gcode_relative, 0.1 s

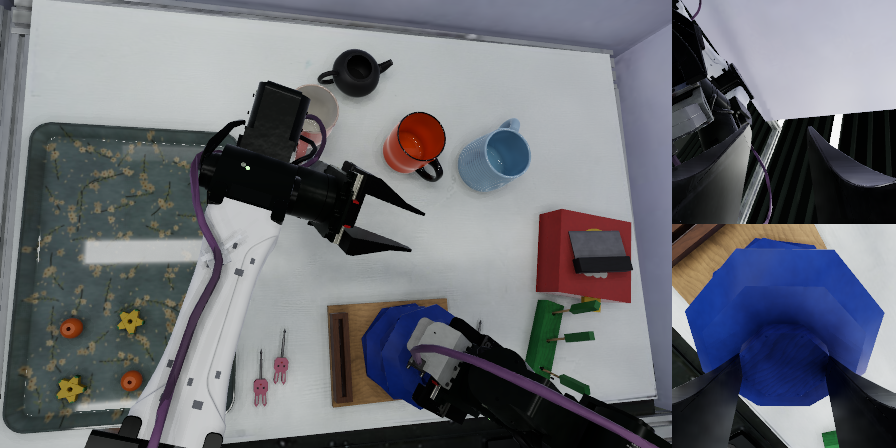R 192 -71 127, 27 33 -90, 84 -53 6, 60. L 368 20 248, -21 -96 -21, 87 -28 40, 41. Camera 300 200 708, 15 -21 -97, -2 -98 21

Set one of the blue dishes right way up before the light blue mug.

T1 G91 G1 X5.2 Y-2.0 Z9.0 A2.9 B-5.3 C0.9 S19.1
T2 G91 G1 X0.0 Y0.0 Z0.0 A0.0 B0.0 C0.0 S40.0
